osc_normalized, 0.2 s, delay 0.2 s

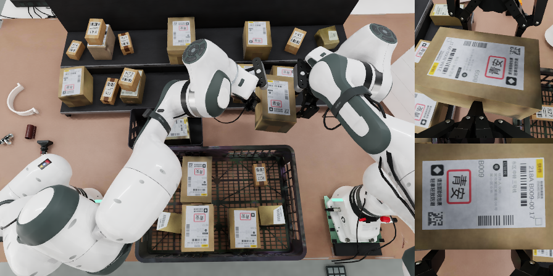R 312 -273 264, -1 25 -97, 100 -9 -3, 89. L 320 -134 288, 7 -57 -82, -99 -12 0, 0. Camera -90 32 1040, 34 0 -94, -1 -100 -1

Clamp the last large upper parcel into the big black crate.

[-0.239, 0.109, 0.025, -0.030, -0.003, 0.031, -0.99, -0.229, 0.116, 0.037, 0.026, -0.009, -0.020, 1.00]
